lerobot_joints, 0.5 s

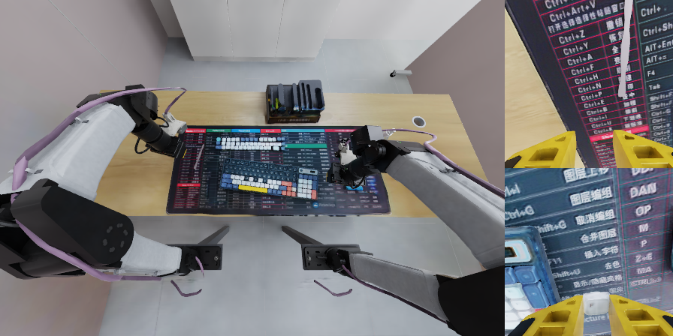R joints -4 96 62 -58 1 6, 273 -272 62, -4 -1 -100, -17 -99 2, 17. L joints 10 113 92 -69 0 24, 364 318 100, -1 0 -100, -24 -97 0, 26. Camera 168 42 587, 27 -1 -96, 0 -100 1
{"right_j1.pos": -4.3, "right_j2.pos": 96.4, "right_j3.pos": 61.7, "right_j4.pos": -57.8, "right_j5.pos": 0.9, "right_j6.pos": 5.5, "right_grip.pos": 18, "left_j1.pos": 10.1, "left_j2.pos": 112.8, "left_j3.pos": 91.7, "left_j4.pos": -69.4, "left_j5.pos": -0.3, "left_j6.pos": 24.4, "left_grip.pos": 27}

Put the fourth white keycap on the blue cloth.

{"right_j1.pos": -19.2, "right_j2.pos": 97.4, "right_j3.pos": 63.3, "right_j4.pos": -57.0, "right_j5.pos": -0.2, "right_j6.pos": -12.6, "right_grip.pos": 1, "left_j1.pos": 10.1, "left_j2.pos": 112.8, "left_j3.pos": 91.7, "left_j4.pos": -69.4, "left_j5.pos": -0.3, "left_j6.pos": 24.4, "left_grip.pos": 27}
